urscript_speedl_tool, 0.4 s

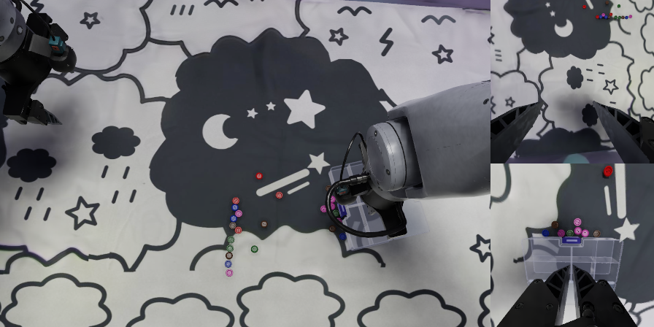R 205 845 196, 1 100 1, -23 0 97, 2. L -250 727 320, 19 98 -2, -12 1 -99, 78. Camera 865, 1 96 29, 100 -1 0

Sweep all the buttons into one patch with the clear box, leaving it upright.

speedl(in_tool([0.141, 0.001, -0.001, 0.00, 0.00, 0.00]), a=5) # right
rq_move(255) # right
speedl(in_tool([0.000, 0.000, 0.000, 0.00, 0.00, 0.00]), a=5) # left
rq_move(1) # left
